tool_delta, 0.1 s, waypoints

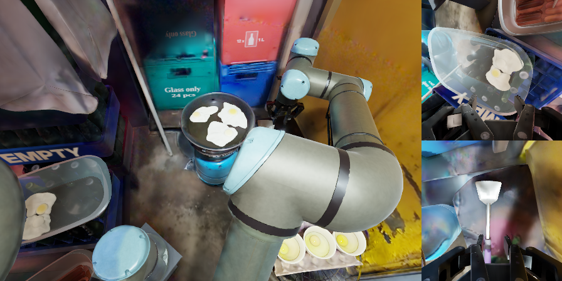R 272 719 558, 0 99 -10, 100 0 -8, 39. L -608 613 170, 19 83 52, -78 45 -44, 69. Camera 1005, 0 84 54, 100 0 0

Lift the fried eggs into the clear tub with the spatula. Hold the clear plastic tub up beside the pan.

R503498518500500500501 L498515497501501500501
